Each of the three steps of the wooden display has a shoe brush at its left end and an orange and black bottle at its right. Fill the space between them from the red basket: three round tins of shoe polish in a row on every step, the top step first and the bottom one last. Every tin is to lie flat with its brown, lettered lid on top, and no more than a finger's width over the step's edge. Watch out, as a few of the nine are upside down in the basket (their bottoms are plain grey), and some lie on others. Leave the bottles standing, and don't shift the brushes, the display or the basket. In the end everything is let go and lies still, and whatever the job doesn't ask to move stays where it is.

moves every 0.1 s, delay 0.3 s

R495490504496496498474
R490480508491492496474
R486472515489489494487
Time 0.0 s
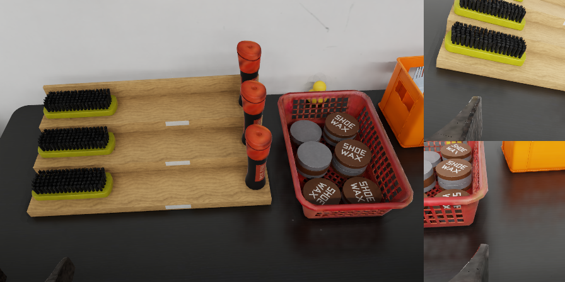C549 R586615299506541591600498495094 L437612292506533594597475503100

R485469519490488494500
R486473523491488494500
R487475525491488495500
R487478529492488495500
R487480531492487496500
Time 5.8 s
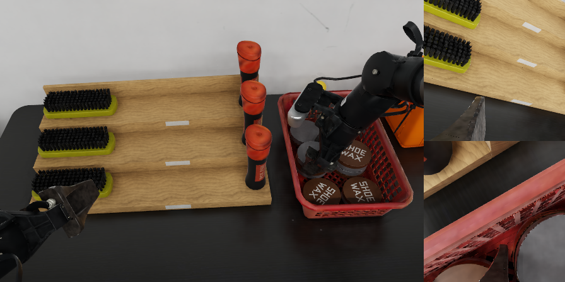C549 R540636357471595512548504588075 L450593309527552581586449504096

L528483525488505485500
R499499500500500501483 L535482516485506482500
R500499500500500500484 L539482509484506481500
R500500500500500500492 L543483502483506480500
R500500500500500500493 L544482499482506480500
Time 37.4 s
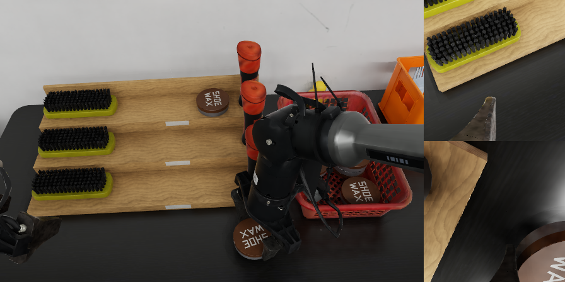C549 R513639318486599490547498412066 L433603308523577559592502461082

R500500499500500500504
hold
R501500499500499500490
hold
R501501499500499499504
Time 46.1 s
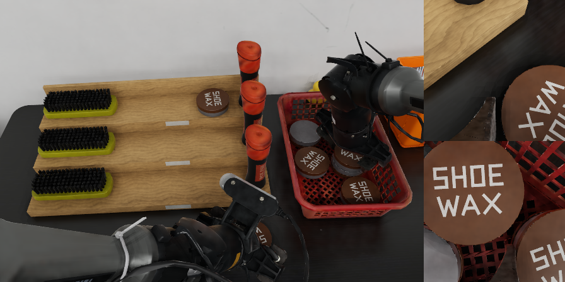C549 R561636358527594519561499421066 L509638316535580549580503440071

L500500500500500500493
L499500501500500500493
hold
hold
R500487500
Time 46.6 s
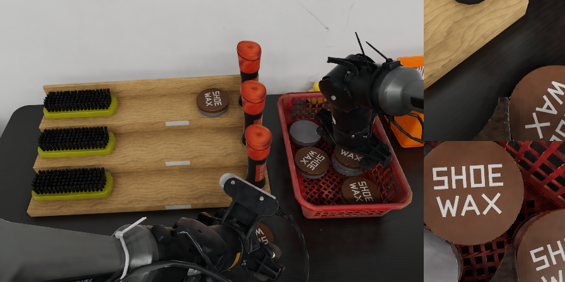C549 R562635357527594519560498420066 L509638316535580549580502440066

R500472500
R496460497501499501490 L500493500
R490450495503498502490 L500487500
R488454495504498503490 L500485500
R482461488505496503490 L494479509502499500490
R475466482506495504490 L489473520503499499490
R470472476507494505490 L484469528504499499490
R468477472507494505490 L481469531504499499490
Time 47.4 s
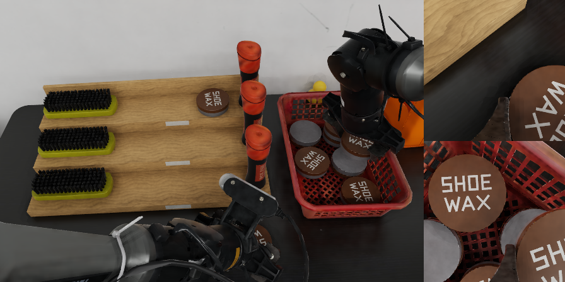C549 R560621354525594522562502421066 L507637316532582548580504439066

R466482472507494505490 L480470532504499499504
R464485473507494505490 L481470532504500498500
R464487474506494504490 L482470532504500498490
R464489475506494504490 L482470532504500498490
R464492475505494503490 L482469532504501498504
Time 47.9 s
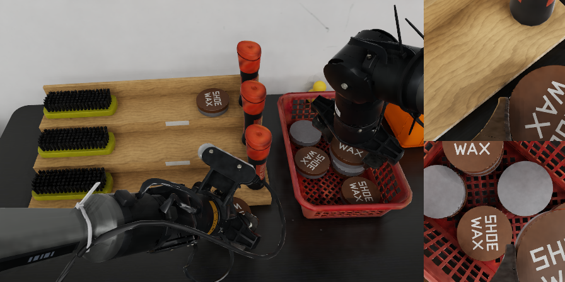C549 R550615343520594528567508426066 L498630326529582550581506442066

R463493475504494503490 L482469533504501498490
R463496475503494502490 L483468533504502498493
R463497476502494501490 L483468534503502497494
R463500476501494500490 L483469534503502497493
R463503477500494500490 L484471534502502498490
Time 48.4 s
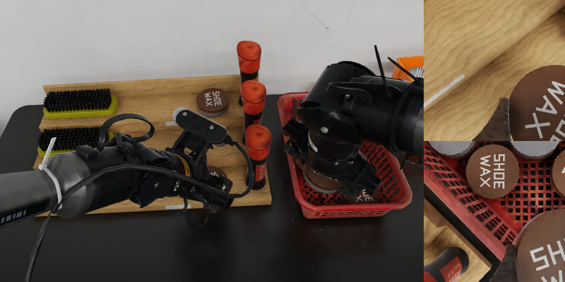C549 R537615331515593533572512432066 L489623338529582550581507441066

R464509479499494498490 L484474534502503498490
R463511481498494498490 L484475534501503498490
R464515485498494497490 L484475534501504498504
R465517488497494497490 L485474535500503498500
R476511493498496498490 L491481524501502499490
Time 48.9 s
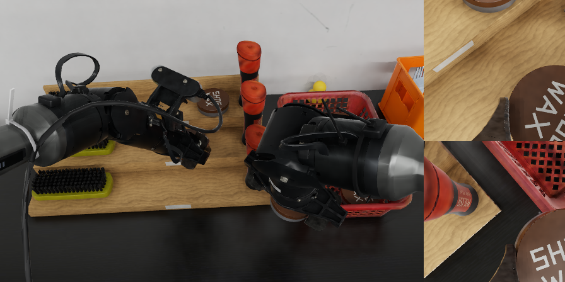C549 R523619321513594533578510439066 L482614351533581549579505439066

R481513496498497498490 L493482521501502499490
R483514497498497498490 L493483521500502498490
R483516498498497498490 L493482522500503498490
R486510498499497499490 L494484516501501498504
R488508499 L498488509
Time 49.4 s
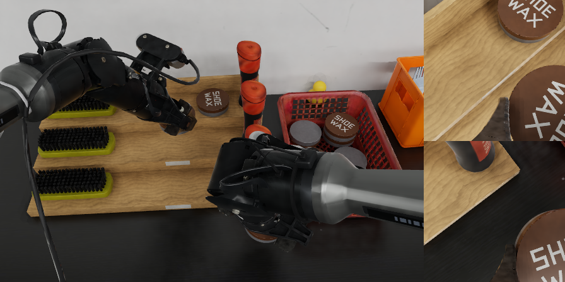C549 R515628318517594530582503443066 L477608363536582545577502436066

R489507500500497501490 L500491504502500499490
R489507500 L501492504
R490507500499497501490 L501492504
R491506500 L501492504503500499504
R492506500500497500490 L500493503
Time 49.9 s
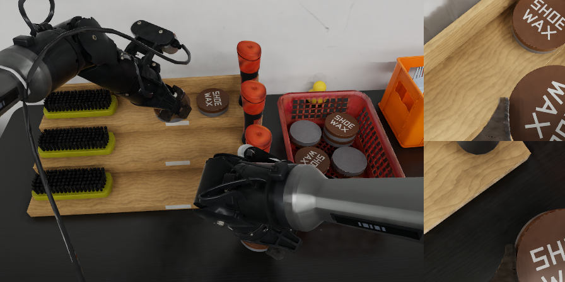C549 R513633318519594528583500445066 L475607365536582544577501436066

R492506499 L500494502502500499490
R493506499 L500495502
R493503499 L500495502
R494501499 L499496502501500500504
R494499499 L499497501501500500490
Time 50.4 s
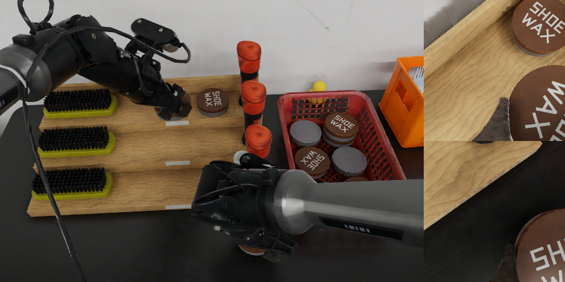C549 R512636318519594527584499446066 L476606365537581545576501435066

R494498499 L499498501501500500493
R495498499 L500499500500500500494
R495498500 L500500500500500500493
R496498501
R497498501
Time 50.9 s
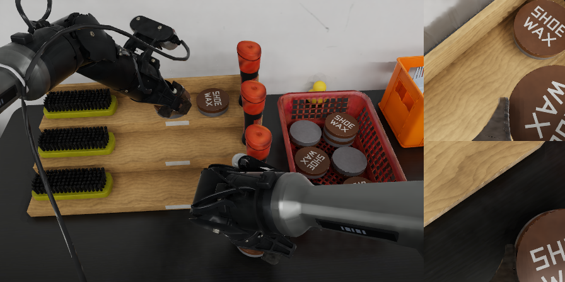C549 R512637318519594528585499447066 L475605366537581546576501435066

R498498501
R499498501
hold
hold
hold
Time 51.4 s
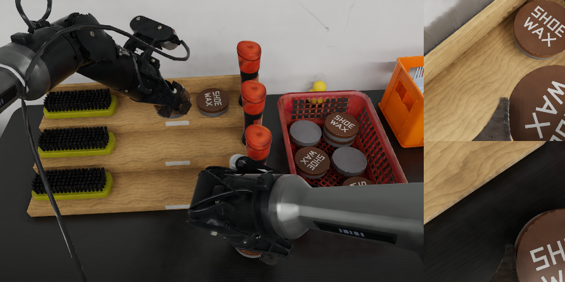C549 R511637318518594528585500447066 L475605366537581546576501435066

hold
R500506501499500500490 L500506509
R500512502 L500512518
R500515502 L499518527
R500515500 L499525530
R502511500 L499526531
R504508499 L499525530
R505505499 L499525519
R505505499 L500526507
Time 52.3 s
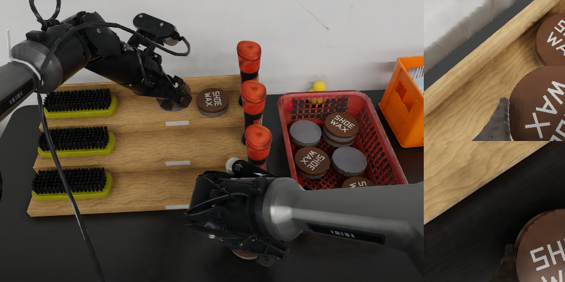C549 R509640318517594528585501448066 L475610376537580547577502436066

R505505499 L501524500
R505505499 L501522499
R504504499499500499514 L500518499
R503502500500500499511 L501515498
R501501500500500499506 L501512498
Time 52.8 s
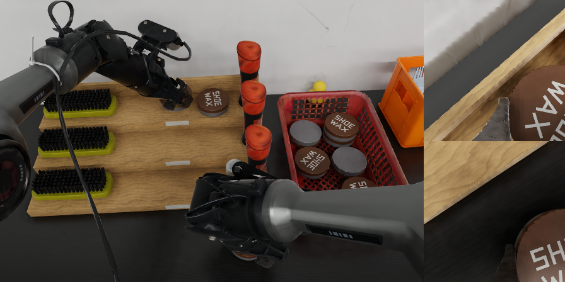C549 R510641318517594528585500448066 L474616381538580547577502436066

L500510498
L500510498
L501510498
R501486500 L501509498
R501472500 L500506498
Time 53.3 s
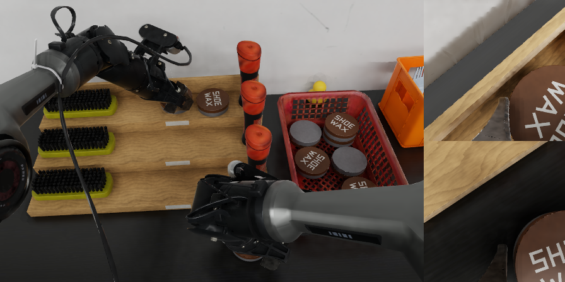C549 R511641318518594528585499448076 L474618381538580547576502436066

R507461501501502501500 L501503499
R512453503502503503500
R512463502502502503500
R518469505502502503500 L501500500500500500514
R525473506502502502500 L500500500500500500510
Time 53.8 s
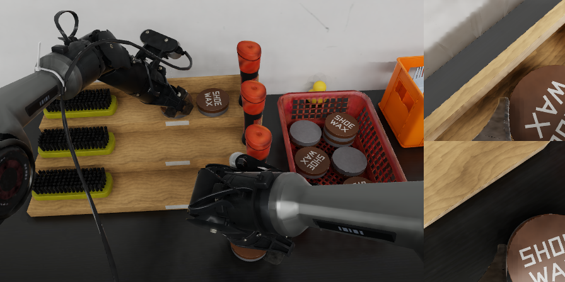C549 R513633319518594529585500447076 L474620381537581546576501435066

R533476509502503502500 L500488499500500500505
R536479511502503502500 L501477498
R537483515502503502500 L505476485499500501507
R536485518503503503500 L508479472499499502507
R534488521503503503500 L511486462498499504500
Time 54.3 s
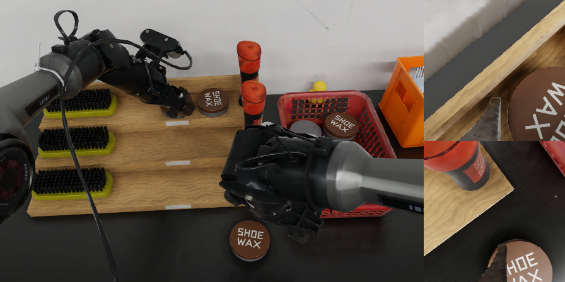C549 R523622322517594531582505442076 L475618381538581546576501436076

R533490522503503503500 L515493458498500504500
R533493524502503503500 L515498459498499504500
R532495525501504504500 L515500460499499504500
R531497526500504504500 L515500461499498503500
R529499526499505505500 L516501461499499503500
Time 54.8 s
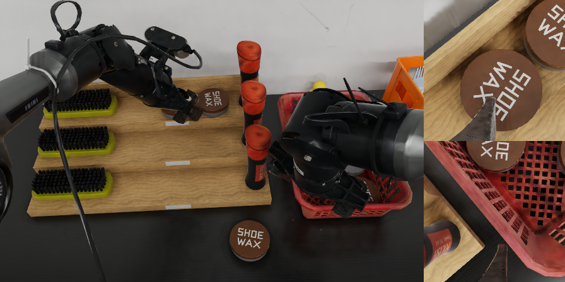C549 R540619332517593531576508436076 L480613366534584543577502436082

R526501528497505505500 L516501462
R523503531496506506500 L517502462500498502500
R521506532494506506500 L517503463
R520508532492507506500 L518504463
R518512531490508507500 L518504464500498501500
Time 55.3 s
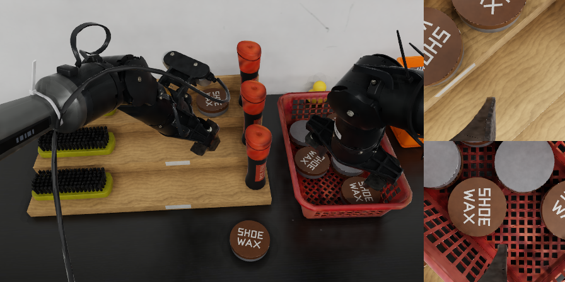C549 R552620342515595526570508429076 L487615351531585541578502437082

R517515528488508507500 L519504464
R513522522487508507500 L519505464
R509528517487508507500 L519505465
R503519509491505505500 L520507466501499500500
R499508504495502504500 L520506467
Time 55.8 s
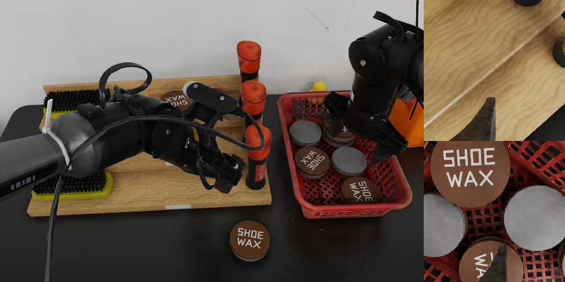C549 R561628356510599510559502419076 L497618334529587541579503439082

R496499501 L513503478
R496495501 L511503481
R497496501 L510503483501499499500
R498496501 L511503483
R498497501 L509502486
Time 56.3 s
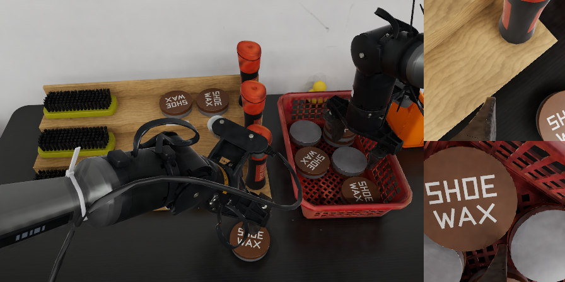C549 R561633358507600503556499417076 L504622323528587541579503439082

R499498501 L506504490
L503506493
L502507495
L502508496
L502509496
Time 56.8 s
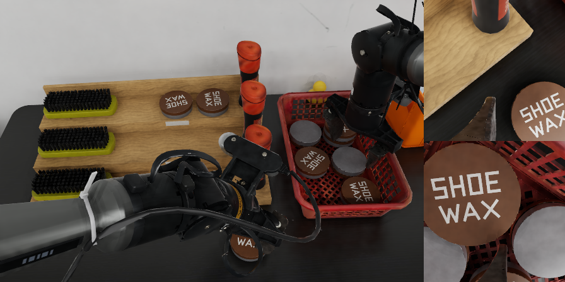C549 R561632358506600503556499417076 L508624318529586542580502440082

L501511496
L501511496
L500508497
L499506498
L499504499
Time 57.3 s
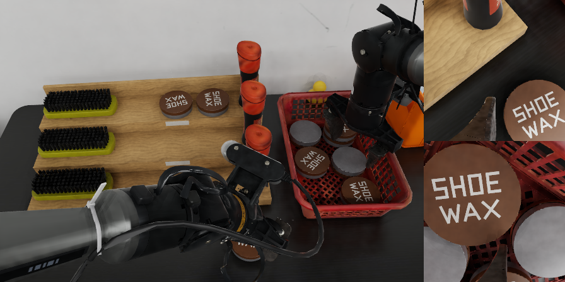C549 R561632358506600503556499417076 L509626317529586542580502441082

L499504499
L499504499
L499504499
L499503499
L499502499
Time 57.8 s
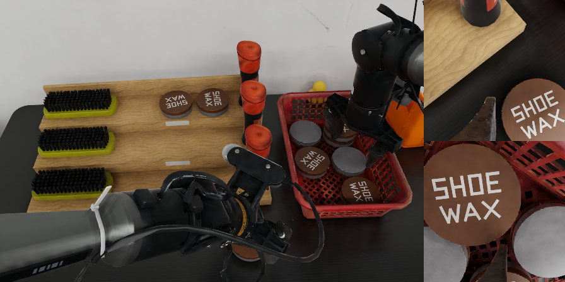C549 R561632358506600503556499417076 L509626317529586542580502440082

hold
hold
hold
hold
L500506500
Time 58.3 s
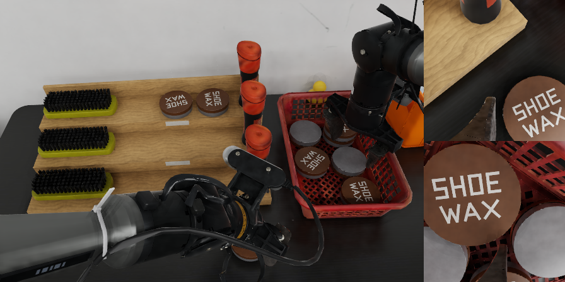C549 R561632358506600503556499417076 L508627316528586542580503440082

L499513500
L499517500
L499519500
L499518501
L500517501
L500515501
L499514502
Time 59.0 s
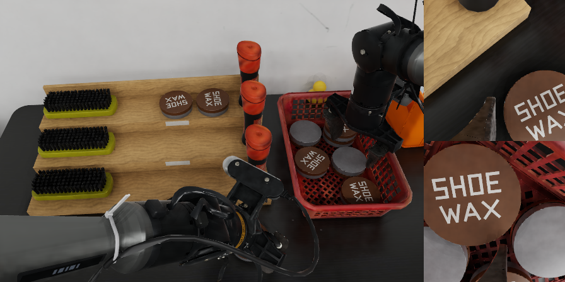C549 R561632358506600503556499417076 L508634316528586542580503440082

L499508502
L499504502
L499501502
L499500502
L498500502
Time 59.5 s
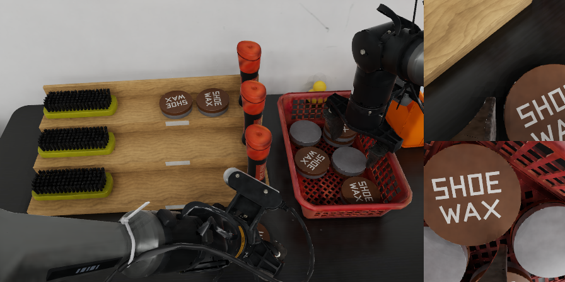C549 R561632358506600503556499417076 L508639316529586542579503439082

L498500502
L498500501
hold
L499500501500499500476
L499500501500499500476
L500500500500500500488
L500499500500500500493
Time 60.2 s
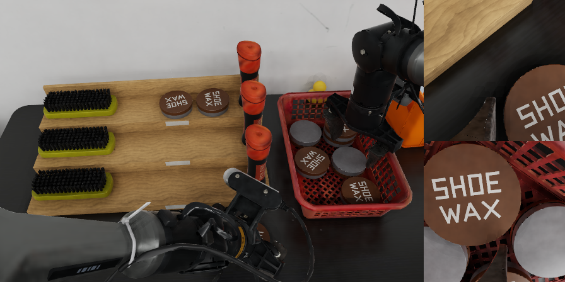C549 R561632358506600503556499417076 L508639316529586542580503440069

L500500500500500501493
L500500500500500501493
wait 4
L498489502
L497478503
L490472511
L485468519
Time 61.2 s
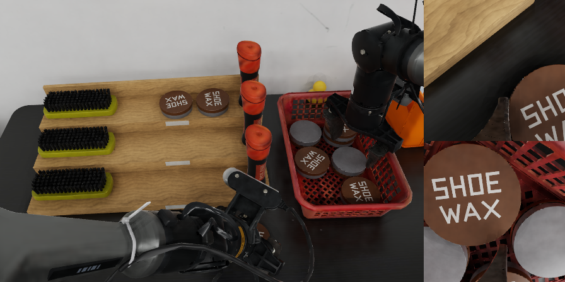C549 R561632358506600503556499417076 L508639316527587542580504440066

L481469526502501497490
L478472528502501497490
L477474529502501497490
L477474530502501497490
L477474530503502497490
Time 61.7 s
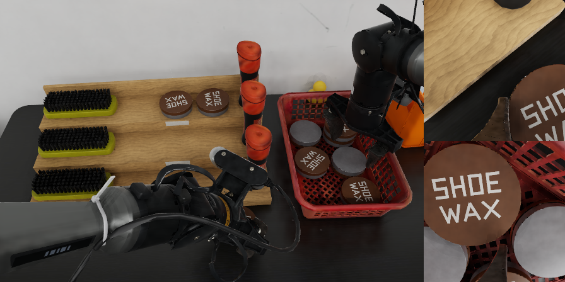C549 R561632358506600503556499417076 L501631322526588541580504440066

L477474530503502497490
L476475530503502497490
L476474530503502497490
L476474530503502498490
L475475529503502498490
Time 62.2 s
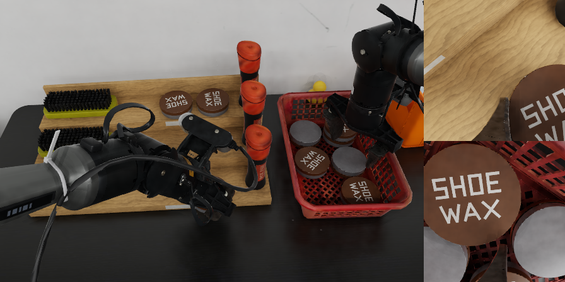C549 R561632358506600503556499417076 L489625334528588539579502439066

L475477529503502498490
L474479529502502499490
L474481529
L473481528501502499490
L473481527501503499490
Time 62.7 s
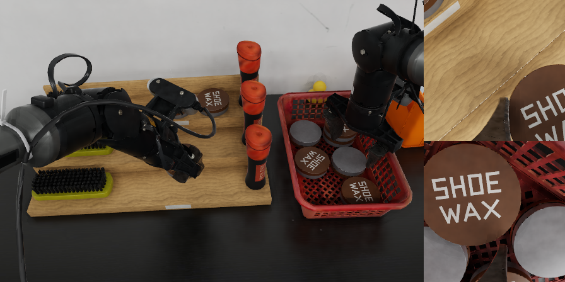C549 R561632358506600503556499417076 L477616346531587540577502436066

L473481527501503499490
L483486518
L485487516
L485487516501501499490
L484486517
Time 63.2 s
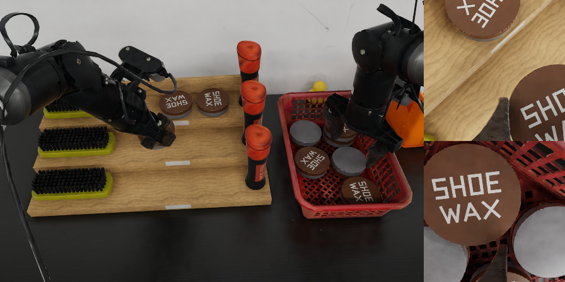C549 R561632358506600503556499417076 L467611356532587538575501434066

L488489512
L491490510502501499490
L493491509
L492490510
L493490509
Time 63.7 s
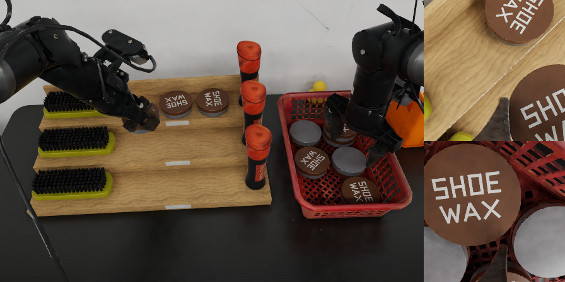C549 R561632358506600503556499417076 L461608361533587537574501432066

L494491508501500499490
L494492508
L494492508
L494492507
L497493505
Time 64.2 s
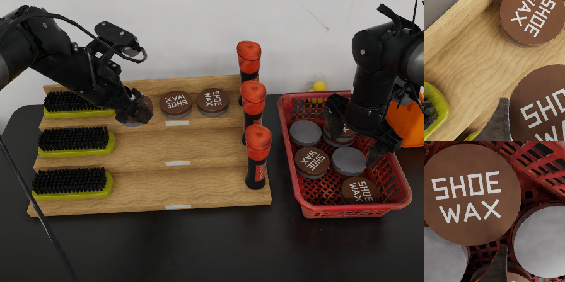C549 R561632358506600503556499417076 L458606364533587537573501432066

L499494504
L500495503
L500495503
L500495503
L500494503
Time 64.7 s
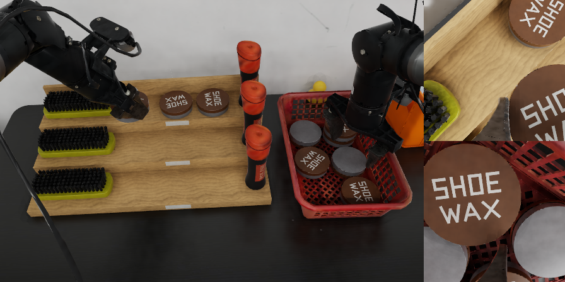C549 R561632358506600503556499417076 L457606364534587537573501432066

L500495502
L500497501
L500498501
L500498501
L500498501501501500504
L500498500501501500490
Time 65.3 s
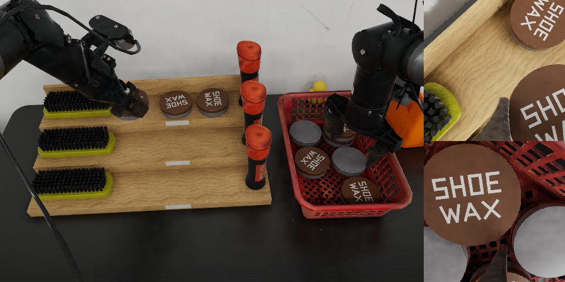C549 R561632358506600503556499417076 L457605365534586537573500432066

L499499500501500500493
L500499500500500500493
L500500500500500500493
R499507499500497500500 L500505510
R499515497500494500500 L499511520500501501490
R499520497500494500500 L499517528500502501490
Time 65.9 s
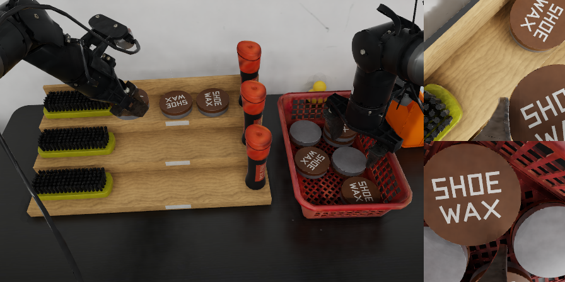C549 R561632358506600503556499417076 L457605365534586538573501432066

R499522498500496500500 L498523529499503501490
R499520499 L498525528498504500490
R499519499 L499524528498505500490
R499514499 L500523517498504500490
R500509499 L500524506
